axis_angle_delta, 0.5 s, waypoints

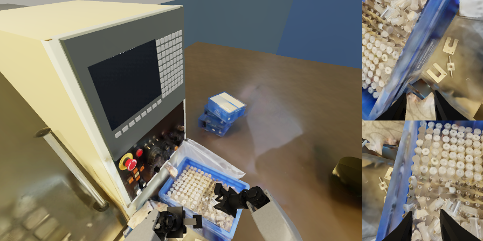R 523 -82 236, 26 62 -74, 92 -39 0, 31. L 444 71 251, 31 -35 -88, -94 0 -33, 32. Base. Camera 155 61 1049, 76 1 -65, -1 -100 -3

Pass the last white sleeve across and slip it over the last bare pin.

done
